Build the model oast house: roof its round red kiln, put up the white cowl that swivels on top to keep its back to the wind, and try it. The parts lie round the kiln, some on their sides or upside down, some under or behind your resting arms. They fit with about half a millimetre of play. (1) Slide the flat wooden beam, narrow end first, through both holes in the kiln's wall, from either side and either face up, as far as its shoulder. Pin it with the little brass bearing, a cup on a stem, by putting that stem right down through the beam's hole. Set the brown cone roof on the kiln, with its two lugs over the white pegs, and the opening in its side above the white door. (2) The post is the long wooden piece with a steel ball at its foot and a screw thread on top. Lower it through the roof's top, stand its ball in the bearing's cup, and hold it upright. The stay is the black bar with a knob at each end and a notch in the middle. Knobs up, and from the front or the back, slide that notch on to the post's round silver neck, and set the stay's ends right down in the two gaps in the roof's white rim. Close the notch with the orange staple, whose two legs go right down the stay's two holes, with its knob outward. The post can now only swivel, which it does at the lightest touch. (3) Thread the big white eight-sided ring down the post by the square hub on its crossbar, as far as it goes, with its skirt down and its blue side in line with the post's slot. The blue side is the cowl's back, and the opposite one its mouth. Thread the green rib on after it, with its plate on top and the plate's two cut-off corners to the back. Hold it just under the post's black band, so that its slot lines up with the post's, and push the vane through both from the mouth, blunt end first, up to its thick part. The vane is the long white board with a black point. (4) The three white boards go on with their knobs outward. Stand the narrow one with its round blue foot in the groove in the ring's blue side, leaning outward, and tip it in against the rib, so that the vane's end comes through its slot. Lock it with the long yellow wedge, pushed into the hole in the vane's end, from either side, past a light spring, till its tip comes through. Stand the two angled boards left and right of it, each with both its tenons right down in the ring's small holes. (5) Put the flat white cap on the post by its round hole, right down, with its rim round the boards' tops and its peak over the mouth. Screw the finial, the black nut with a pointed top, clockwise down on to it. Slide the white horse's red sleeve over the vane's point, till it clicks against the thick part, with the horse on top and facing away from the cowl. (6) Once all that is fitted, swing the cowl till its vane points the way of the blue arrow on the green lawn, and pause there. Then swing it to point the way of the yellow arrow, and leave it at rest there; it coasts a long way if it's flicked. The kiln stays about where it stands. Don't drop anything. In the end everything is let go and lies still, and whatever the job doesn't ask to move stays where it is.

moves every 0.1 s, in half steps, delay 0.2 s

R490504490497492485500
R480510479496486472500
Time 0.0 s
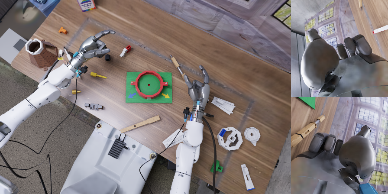C577 R549699323442487580429460442094e520678178 L461687351598480494513535593095e354677250

R480512473496484466500
R476516472494482466500
R476516472494482466500
R476514472496482466500
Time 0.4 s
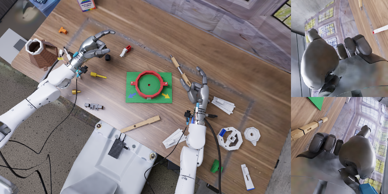C577 R545701318432504573429474435094e523676175 L461687351598480494513535593095e354677250

R473512473496482466494
R475512474496482466494
R475508474496482466493
R475510474494482466500
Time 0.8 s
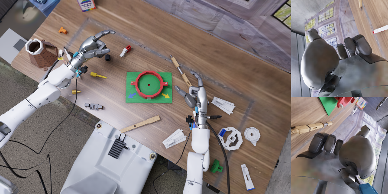C577 R540704313427524564433488427089e528673172 L461687351598480494513535593095e354677250

R475508474496482466495
R473508473496482466500
R475510476496482466495
R475508474496482466500
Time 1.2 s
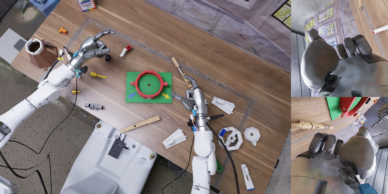C577 R535707308428544553441501419081e533669168 L461687351598480494513535593095e354677250

R473508473496482466494
R475506476496482466500
R473512473493482468495
R473512473493482468500
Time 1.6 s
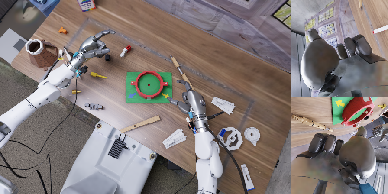C577 R530709303435563543453512412072e537664165 L461687351598480494513535593095e354677250

R471510473496480466495
R471510473496480466500
R471510473496482466494
R473508473496482466500
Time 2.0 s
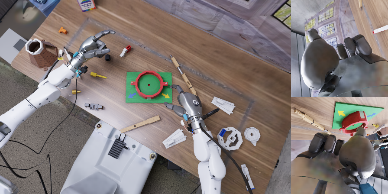C577 R525712297448579532469517407065e541659162 L461687351598480494513535593095e354677250

R469508472495482468495
R469510472495482468500
R469510472496482466495
R470512470494482466500
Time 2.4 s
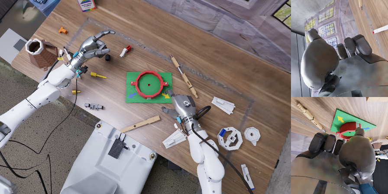C577 R521713292466591524485520403056e543655159 L461687351598480494513535593095e354677250

R468510470493482468495
R467510472495480468500
R471508475496480466495
R471508475496482466500
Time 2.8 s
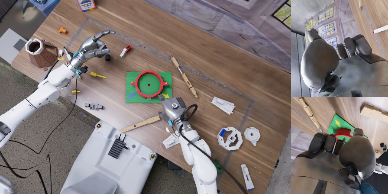C577 R516716286487598517503517402048e545651158 L461687351598480494513535593095e354677250

R469506474495482468500
R467506474495482468500
R470506477497482470500
R472504481498484475500
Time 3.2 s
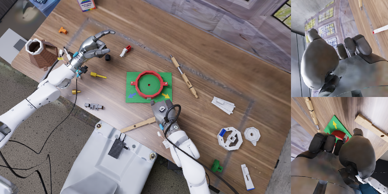C577 R511719281510599513518511402044e546650158 L461687351598480494513535593095e354677250

R479506483497488479500
R483502492498494489500
R485500494499494494500
R489502493498494489500
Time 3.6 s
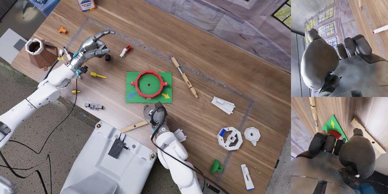C577 R508720278523597512528505404044e546651159 L461687351598480494513535593095e354677250

R486502491499492487500
R482502490499492487500
R484502490499492487500
R485502494499494494500
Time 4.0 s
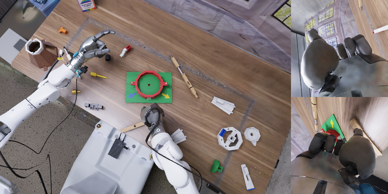C577 R507721276531594512532502405044e546651159 L461687351598480494513535593095e354677250

R490500498
hold
hold
hold
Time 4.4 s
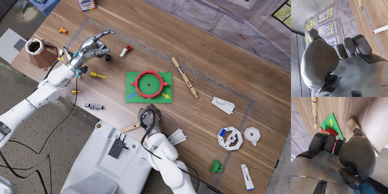C577 R505721275533593512534500406044e545652160 L461687351598480494513535593095e354677250

R502504500
R504510501
R508514500
R508516500
R508516500
R507518497
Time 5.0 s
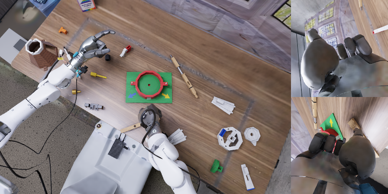C577 R506723276534593513534501406044e545652160 L461687351598480494513535593095e354677250

R507518497
R507518497
R508518500
R508518500
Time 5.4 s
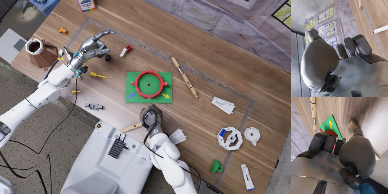C577 R508725276534593513534501406044e545652159 L461687351598480494513535593095e354677250

R507516497
R507516497
R507518497
R505514497
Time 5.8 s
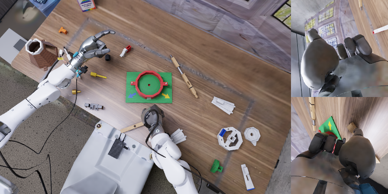C577 R509728276534593513535501406044e545653159 L461687351598480494513535593095e354677250

R502514499
R504516499
R506518499
R506518499
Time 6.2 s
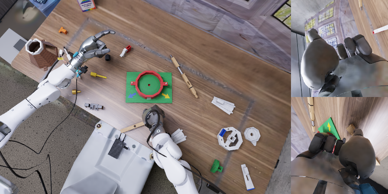C577 R510730276534593513535501406044e545653159 L461687351598480494513535593095e354677250

R504518499
R504518499
R506518499
R506518499
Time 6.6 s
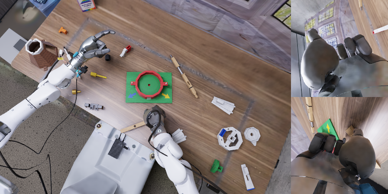C577 R511733276534593513534501406044e544654160 L461687351598480494513535593095e354677250

R504516499
R504516501
R504516501
R504514499
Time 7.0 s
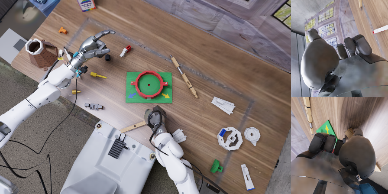C577 R512736276534593513534501406044e544655160 L461687351598480494513535593095e354677250

R502508500
R502504500
hold
hold
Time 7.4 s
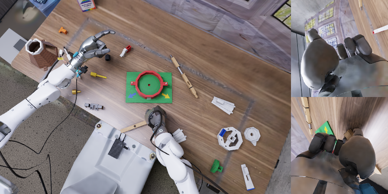C577 R513737276533593513534500406044e543655160 L461687351598480494513535593095e354677250

R500502500500500500460
R500502500500500500460
R500502500500500500482
R500500500500500500482
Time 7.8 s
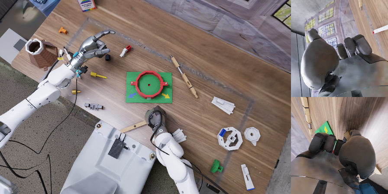C577 R513737276534593513534500406022e544655160 L461687351598480494513535593095e354677250

R500500500500500500482
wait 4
R508476500 L520520492507500514500
R517450498500502502490 L541540483512502527500
R518454504 L534530485508502520500
R541474509500506500490 L527522488507502516485
R561490504497510503490 L529528488510502521485
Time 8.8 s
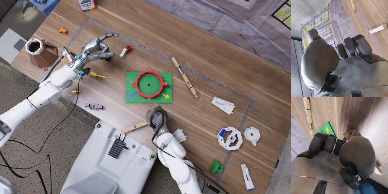C577 R515732276533594512533500406022e545652160 L466692349599492493509531595095e355677251

R586490508497514503490 L536532486511502523495
R587488514498514501490 L539530484509502523488
R584490517498514501490 L539530484509502523487
R580488517500514502490 L537530484511502523500
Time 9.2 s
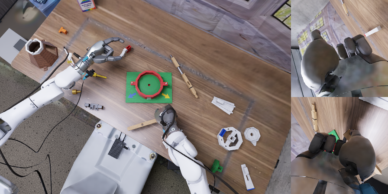C577 R527731277530595507526499404022e547649160 L472699347599509492505526597072e355676253

R579488522500512500490 L537530484511502523487
R578490528500512498490 L539530484510502521486
R574488534500512498490 L539530484510502521495
R567490538500510500490 L539532482509502523488
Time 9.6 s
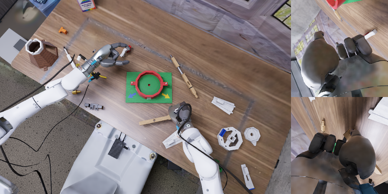C577 R542729281530595503518498402022e548648163 L478705344596526493502519598052e357676255

R566492542500510498490 L541530483511502523487
R565492546500510498490 L541528483511502523495
R561492549501510496490 L541528481510502521490
R557492554501510496490 L541530481510504521490
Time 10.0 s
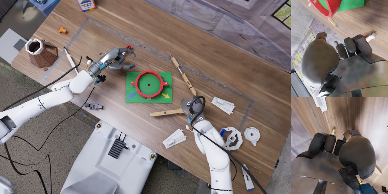C577 R555729288531595501512497401022e548649171 L485713342590542495500512599039e360676257

R553492555503508497490 L541530481509504523500
R552492557503508497490 L541530483509502523500
R552492559501508496490 L543528483512502521500
R550492561501508496490 L543530481512502521500
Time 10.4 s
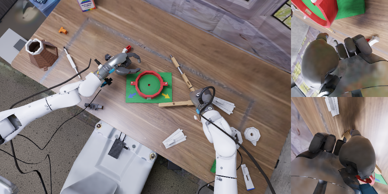C577 R566728298534594500505498400022e547650182 L492720339582557497500505600029e365676259

R542490559503506497490 L527518488505502513500
R535492553503506497490 L514504493
R527494543
R521496536
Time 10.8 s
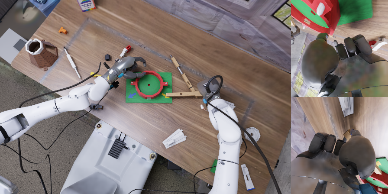C577 R574727309536593499501499400022e545649194 L497724336576565499501500600029e370677261

R518496527500502498490
R513496522
R506496518502502499490
R502498517
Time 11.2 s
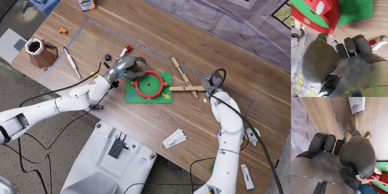C577 R577727315537593499500499400022e543647202 L497723336576565499501500600029e370677261

R498500516
R498500516500502500490
R500498518
R501498515
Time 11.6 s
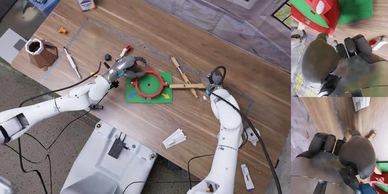C577 R577727318537593499499500400022e542646205 L497723336576565499501500600029e370677261

R500498508
hold
hold
hold
